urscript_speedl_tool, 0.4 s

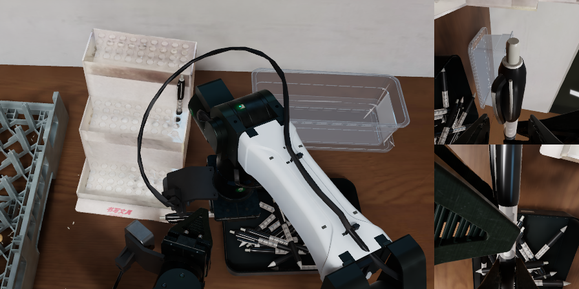R 81 710 332, 1 100 -2, -12 2 99, 9. L 41 716 317, 31 17 94, -3 -98 19, 28. Camera 879, 8 84 54, 100 -9 0

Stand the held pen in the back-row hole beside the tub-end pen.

speedl(in_tool([0.000, 0.000, -0.001, 0.00, 0.00, 0.00]), a=5) # right
rq_move(255) # right
speedl(in_tool([0.000, -0.002, -0.002, -0.01, 0.00, -0.01]), a=5) # left
rq_move(255) # left
